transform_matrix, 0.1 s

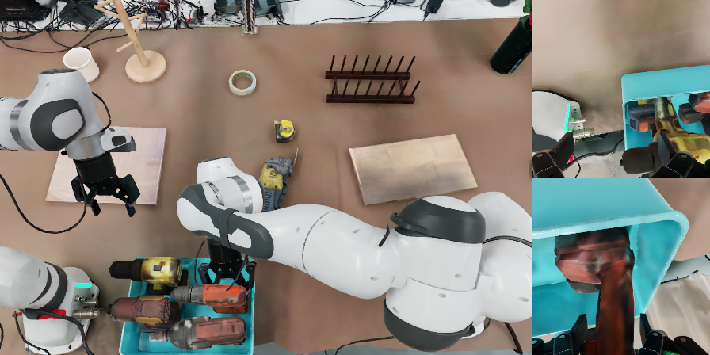R -46 58 129, -79 -6 -61, -6 -98 17, 58. L 154 333 223, -55 -7 -83, -9 -98 15, 88. Camera -155 -28 1072, 42 -1 -91, -4 -100 -1
right matrix: 0.608 -0.056 -0.792 -0.046 -0.170 -0.984 -0.061 0.058 -0.776 0.171 -0.607 0.129; gripper: 0.058
left matrix: 0.831 -0.094 -0.548 0.154 -0.158 -0.985 -0.071 0.333 -0.533 0.145 -0.834 0.223; gripper: 0.088

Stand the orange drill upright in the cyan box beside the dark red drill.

right matrix: 0.610 -0.052 -0.791 -0.045 -0.166 -0.984 -0.064 0.058 -0.775 0.170 -0.609 0.121; gripper: 0.018
left matrix: 0.832 -0.094 -0.547 0.154 -0.158 -0.985 -0.071 0.333 -0.532 0.146 -0.834 0.223
